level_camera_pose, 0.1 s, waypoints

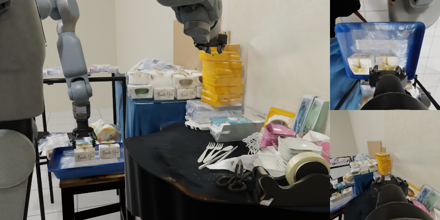R 156 50 958, 28 38 88, 95 -1 -30, 25. L -373 518 1314, -5 98 20, -97 0 -25, 74. Camera 379, 0 24 97, 100 0 0
R539512490528538588595499470025 L407629578495598520403500475074

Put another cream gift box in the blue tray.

R539513489528538588595499470026 L407623578495598520403500475090
